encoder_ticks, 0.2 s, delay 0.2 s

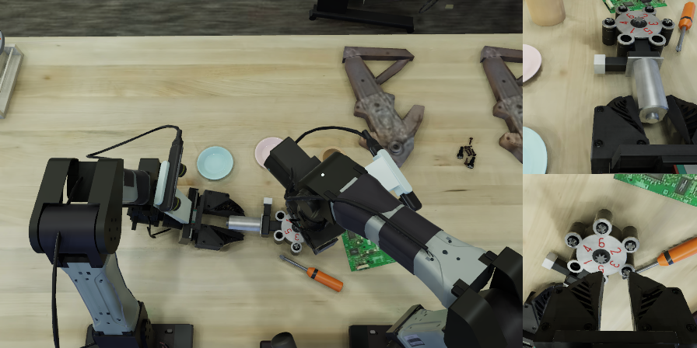R joints 42 88 66 -65 0 102, 201 -61 73, 3 3 -100, -87 -49 -4, 26. L joints -1 114 42 -31 72 104, 230 65 14, -8 -95 -30, -100 8 0, 29. Camera -14 7 893, 38 1 -93, 1 -100 -1
2521,3049,2794,1307,2047,3211,26,2040,3349,2527,1698,2869,3226,29

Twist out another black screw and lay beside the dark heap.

2569,3061,2760,1322,2046,3369,27,2040,3349,2527,1698,2869,3226,0
